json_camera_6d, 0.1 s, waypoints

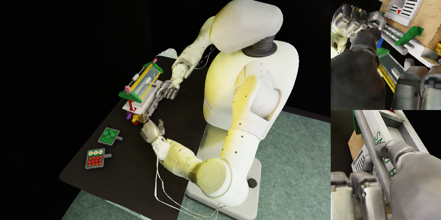R -52 -69 1021, -73 57 -36, -20 -69 -69, 11, tips -28 -87 194, -25 -102 194, -15 -76 100, 4 -80 92, 22 -87 79. L -64 53 929, 6 -34 94, -92 -39 -8, 58, tips -41 72 198, -39 140 198, -12 79 98, 5 80 91, 24 86 80. Camera 863, 0 -65 -76
{"right": {"position": [-0.052, -0.069, 1.021], "rotation": [0.650, 0.438, -0.621, -0.196, -0.693, -0.694], "gripper": 0.011, "thumb": [-0.028, -0.087, 0.194], "index": [-0.025, -0.102, 0.194], "middle": [-0.015, -0.076, 0.100], "ring": [0.004, -0.080, 0.092], "little": [0.022, -0.087, 0.079]}, "left": {"position": [-0.064, 0.053, 0.929], "rotation": [-0.395, 0.855, 0.337, -0.917, -0.391, -0.082], "gripper": 0.058, "thumb": [-0.041, 0.072, 0.198], "index": [-0.039, 0.140, 0.198], "middle": [-0.012, 0.079, 0.098], "ring": [0.005, 0.080, 0.091], "little": [0.024, 0.086, 0.080]}}

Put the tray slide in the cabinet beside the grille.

{"right": {"position": [-0.049, -0.067, 1.023], "rotation": [0.662, 0.487, -0.570, -0.125, -0.678, -0.724], "gripper": 0.000, "thumb": [-0.028, -0.087, 0.194], "index": [-0.025, -0.102, 0.195], "middle": [-0.015, -0.076, 0.100], "ring": [0.004, -0.080, 0.092], "little": [0.022, -0.087, 0.079]}, "left": {"position": [-0.064, 0.052, 0.929], "rotation": [-0.392, 0.859, 0.330, -0.918, -0.387, -0.083], "gripper": 0.060, "thumb": [-0.040, 0.073, 0.198], "index": [-0.039, 0.140, 0.198], "middle": [-0.012, 0.079, 0.098], "ring": [0.005, 0.080, 0.091], "little": [0.024, 0.086, 0.080]}}
